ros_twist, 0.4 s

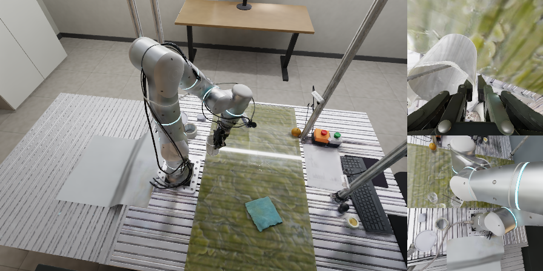R 186 159 100, -25 -11 -96, 40 -92 0, 7. Camera 233 -563 1150, -10 60 -79, 99 15 0

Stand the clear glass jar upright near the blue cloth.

twist: {linear: {x: 0.045, y: -0.051, z: 0.115}, angular: {x: 0.01, y: 0.01, z: -0.08}}
gripper: {position: 0.000}
